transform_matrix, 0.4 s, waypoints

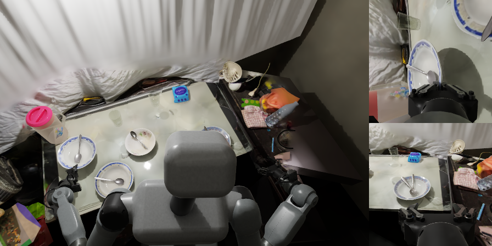R 298 -455 227, 76 29 -58, 37 -93 2, 89. L 335 616 79, 80 14 -58, -57 -10 -82, 6. Camera -142 9 1372, 51 -3 -86, -2 -100 3
right matrix: 0.529 0.372 0.763 0.298 0.233 -0.928 0.291 -0.455 0.816 0.023 -0.578 0.227; gripper: 0.089
left matrix: 0.171 -0.568 0.805 0.335 -0.985 -0.102 0.137 0.616 0.004 -0.816 -0.577 0.079; gripper: 0.006

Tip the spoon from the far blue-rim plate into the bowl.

left matrix: 0.061 -0.553 0.831 0.366 -0.998 -0.019 0.061 0.606 -0.018 -0.833 -0.553 0.106; gripper: 0.000
